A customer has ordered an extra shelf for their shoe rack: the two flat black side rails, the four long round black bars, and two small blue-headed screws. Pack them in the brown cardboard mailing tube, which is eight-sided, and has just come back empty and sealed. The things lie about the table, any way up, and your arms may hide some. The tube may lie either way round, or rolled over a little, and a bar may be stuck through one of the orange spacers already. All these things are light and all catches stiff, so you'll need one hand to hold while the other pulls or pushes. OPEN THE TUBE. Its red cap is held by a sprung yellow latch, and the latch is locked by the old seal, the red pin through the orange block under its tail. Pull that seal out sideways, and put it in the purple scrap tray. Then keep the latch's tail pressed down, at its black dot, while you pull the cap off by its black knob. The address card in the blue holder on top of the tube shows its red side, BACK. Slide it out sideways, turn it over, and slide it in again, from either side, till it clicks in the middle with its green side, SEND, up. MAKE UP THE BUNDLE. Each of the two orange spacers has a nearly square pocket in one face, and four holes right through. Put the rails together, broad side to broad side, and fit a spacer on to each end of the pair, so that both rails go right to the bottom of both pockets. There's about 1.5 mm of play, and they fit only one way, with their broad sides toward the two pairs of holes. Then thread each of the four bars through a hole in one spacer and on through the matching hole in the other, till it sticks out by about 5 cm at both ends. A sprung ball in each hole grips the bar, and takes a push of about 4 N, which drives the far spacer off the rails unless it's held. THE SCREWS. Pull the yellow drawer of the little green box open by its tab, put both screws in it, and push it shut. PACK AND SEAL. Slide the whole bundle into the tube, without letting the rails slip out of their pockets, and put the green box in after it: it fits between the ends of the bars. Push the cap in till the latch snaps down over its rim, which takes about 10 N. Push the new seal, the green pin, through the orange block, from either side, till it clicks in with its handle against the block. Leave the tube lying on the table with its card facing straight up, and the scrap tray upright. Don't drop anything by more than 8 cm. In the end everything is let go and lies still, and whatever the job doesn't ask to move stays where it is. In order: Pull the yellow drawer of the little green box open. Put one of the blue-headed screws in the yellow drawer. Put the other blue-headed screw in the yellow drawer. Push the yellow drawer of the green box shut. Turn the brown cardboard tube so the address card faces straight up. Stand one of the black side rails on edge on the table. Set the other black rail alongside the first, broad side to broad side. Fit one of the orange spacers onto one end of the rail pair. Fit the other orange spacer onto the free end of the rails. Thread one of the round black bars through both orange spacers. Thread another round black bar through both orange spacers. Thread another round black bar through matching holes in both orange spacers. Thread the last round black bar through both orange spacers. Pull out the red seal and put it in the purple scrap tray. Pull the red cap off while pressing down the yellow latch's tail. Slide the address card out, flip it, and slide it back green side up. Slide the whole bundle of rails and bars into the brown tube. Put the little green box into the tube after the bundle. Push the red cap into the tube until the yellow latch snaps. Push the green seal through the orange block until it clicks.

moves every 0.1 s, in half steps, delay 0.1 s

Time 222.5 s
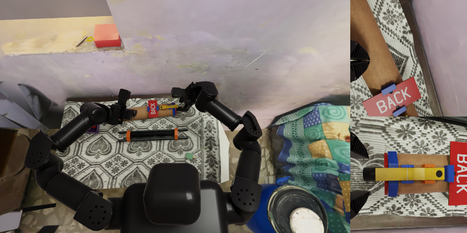C569 R508767370467594496488500599051e577700303 L441757357524589539592492462000e379677273

L548494517504536501500
L550494515504538501500
L550494517504538501500
L548498515504536501500
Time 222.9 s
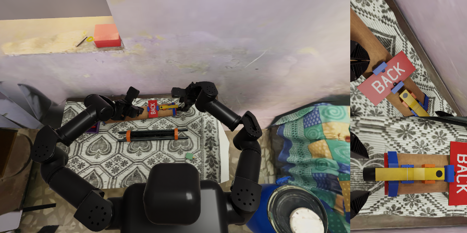C569 R508767370467594496488500599051e577700303 L451756360534588533578493437000e384677279

L550498515504536501500e526506530
L549498513504536501500e527508528
L553498511504536499500
L553498513504536499500
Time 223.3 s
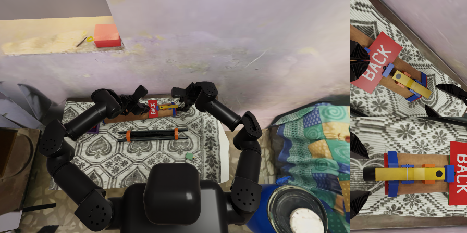C569 R508767370467594496488500599051e577700303 L461756362542587525558495419000e389677285

L551498513504536501500
L548496515504536501500
L548496515504536501500
L546496514504536501500
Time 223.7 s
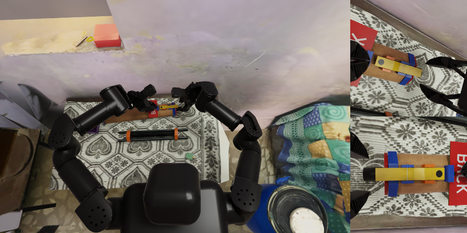C569 R508767370467594496488500599051e577700303 L471756364548587515534497406000e396676291

L541496512504532501500
L533498512504526501500
L523498509502516500500
L517498508502510500500
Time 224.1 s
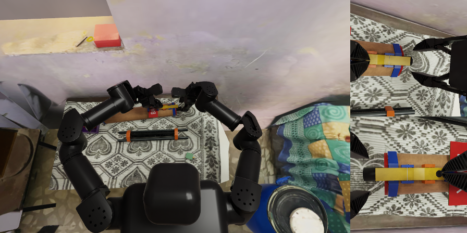C569 R508767370467594496488500599051e577700303 L478755366550587507515499401000e401675295

L509498505502506500500
L506498503
L502498502
L502496502
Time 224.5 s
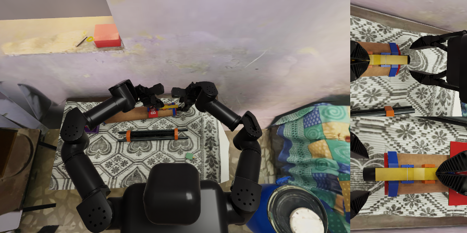C569 R508767370467594496488500599051e576700303 L479755366550587506513500401000e403676296

L504498503
L504498503
L504498503
L502498502
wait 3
R496514499 L502506502
R490530499 L502516500
R486542496 L500520498
R489544494 L500522498
R493534495 L500512500
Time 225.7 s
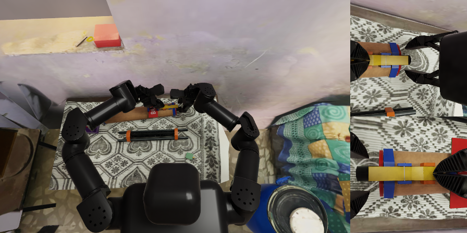C569 R505773370466594496487500599051e574702303 L479758366550587506512500401000e403676296

R497524496 L500506500
R498514498500500498460
R500508500500500498460
R500504500500500500468
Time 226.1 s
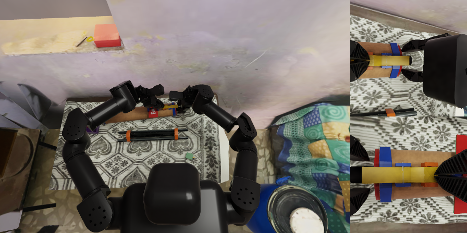C569 R504776370467594496487500599034e573703303 L479758366550587506512500401000e403677296

R502502500500500500485
R502502500500500500485
R502502500500500500485
hold
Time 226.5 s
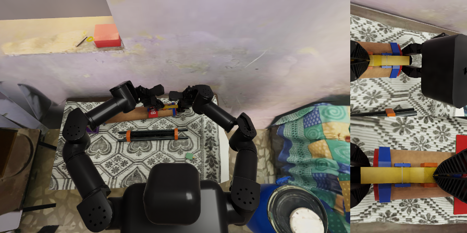C569 R504776370467594496487500599026e573703303 L479758366550587506512500401000e403677296

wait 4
L500506500
L500512500
L500512500
L500514498
L500516498
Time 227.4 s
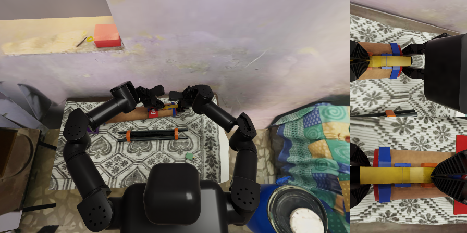C569 R504776370467594496487500599026e573703303 L479760367550586507513500401000e404678296

L498514498
L499510496
L499510496
L499510496
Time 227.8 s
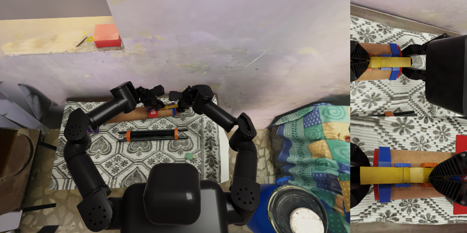C569 R504776370467594496487500599026e573703303 L479760367550586507512501401000e404678296

L499510494
L497510494
L497510494
L497510494
L497510494
R506502501 L497510494
R512502502 L497510494
R516502502 L497510494
R512502502 L497510494
R512500500 L497510494
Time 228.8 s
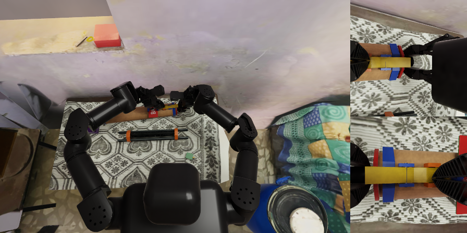C569 R506776370466594496486500599026e574703302 L480760367550586507512501401000e404678296

R516500500 L497510494
R516502502 L497510494
R510500501 L497510494
R512500502 L497510494
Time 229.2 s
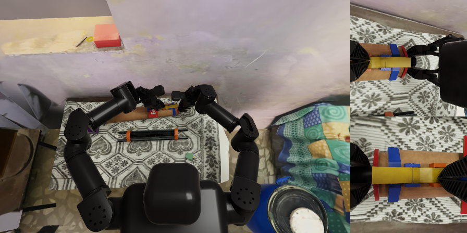C569 R507776370466594496486499599026e575703302 L480760367550586507512501401000e404678296

R516500502 L497510494
R516500500 L497510494
R512500500 L497510494
R508498501 L497510494
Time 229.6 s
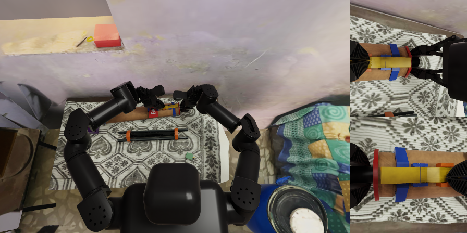C569 R511776370467594496487500599026e577703302 L480760367550586507512501401000e404678296

R508498501 L497510494
R512498502 L497510494
R508498501 L497510494
L497510494
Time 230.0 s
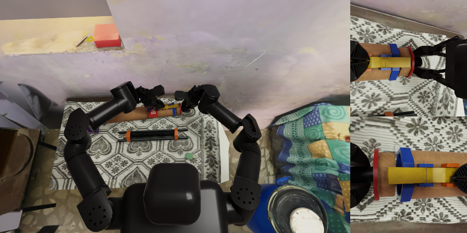C569 R512776371467594496487500599026e578703301 L480760367550586507512501401000e404678296

L497510494
L497510494
L497510494
L497510494
L497510494
L497510494
L497510494
R526492503 L495484493
R550488507 L493458493
R569488485499502508490 L469432494499500494540
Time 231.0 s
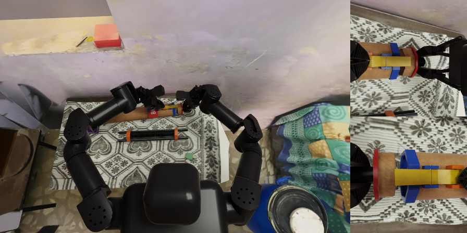C569 R516776371467594495487500599026e581703300 L479759366550587506512500401000e403677295

R566488458500502516490 L444422494502500488540
R564496430499502522490 L410448494502498482540
R554498412499500526490 L399476488503500476540
R553500404498500528490 L389506485503498478540e432540432
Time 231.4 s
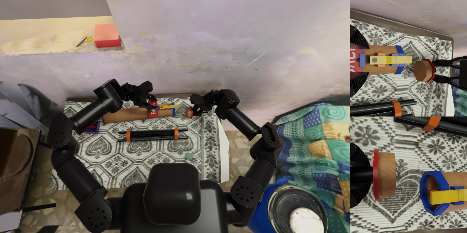C569 R531774358454588495489500599026e600703287 L464747365560579507511500401047e391676287

R553502404499502526490 L395520486503498480540e447546440
R555502407499502526490e574494403 L429548488500498484533
R553502406496502528490e563486406 L448574495499498490521
R557504407496504528490 L469580492499500494510
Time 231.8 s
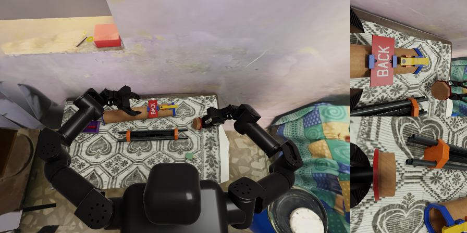C569 R543774339437577494490499600026e617701268 L448755363569572509512501401092e384683278

R559504407499502526490 L477574493
R557504409497502524490 L486552496
R556506415495504522490 L490534497498500498500
R545508433498502518490 L494516499
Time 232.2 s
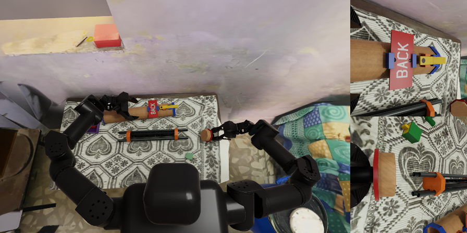C569 R554774321423564495492499600026e625694255 L445766362570571509512501401095e385689279

R536512446498502514490 L498506498
R519520466499502510490
R515532478
R503530490
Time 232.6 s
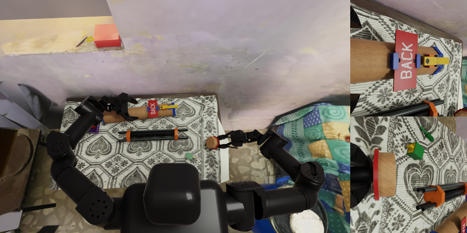C569 R560778313419559494492499600026e626693251 L444767362570571509512500401095e386690279

R497528496
R494514501
R496504499
R498502500500500502526e497512496
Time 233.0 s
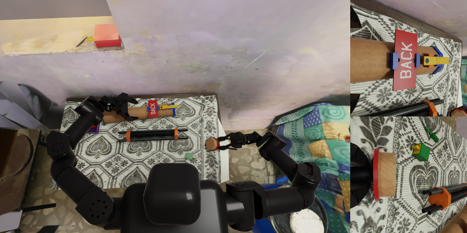C569 R560781313419559494492499600026e625696251 L445767362570571508512500401095e386690279

R496502499500500502526e497512496
R496502501500502502521
R498500502500500502509
hold
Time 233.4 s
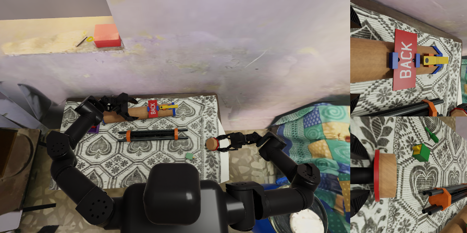C569 R560781312419558494492500600049e625696251 L445767362570571508512500401095e386690279

R496498503
R494498503
R494498503
R496498503
R496498503
R496498503
R496498503
R496498503
R498498502
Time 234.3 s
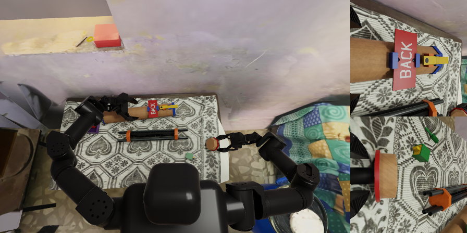C569 R560781312419558494492500600050e625697251 L445767362570571508512500401095e386690279

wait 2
L512512502
L522522503
L532532504
L530536504
